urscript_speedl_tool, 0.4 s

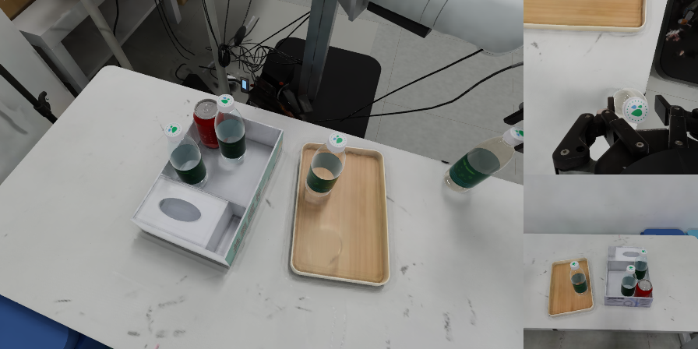R 431 405 286, -37 93 2, 6 0 100, 51. Camera 595, 0 89 46, 100 0 0

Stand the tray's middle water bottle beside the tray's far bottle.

speedl(in_tool([0.211, -0.020, -0.031, 0.00, 0.00, 0.01]), a=5)
rq_move(79)
